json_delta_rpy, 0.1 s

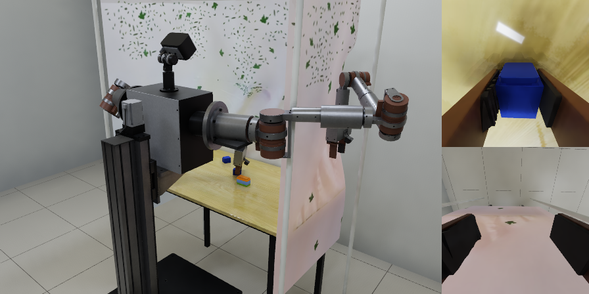R 348 -520 333, -2 -2 -100, -100 -2 2, 72. L 522 96 22, -5 10 -99, -90 -44 0, 32. Camera -1036 -1082 874, 72 60 -34, 64 -77 0

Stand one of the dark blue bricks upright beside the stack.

{"right": {"grip": 0.99}, "left": {"position": {"x": -0.9, "y": 0.2, "z": 4.2}, "rotation": {"roll": -0.8, "pitch": 1.1, "yaw": -0.5}, "grip": 0.28}}
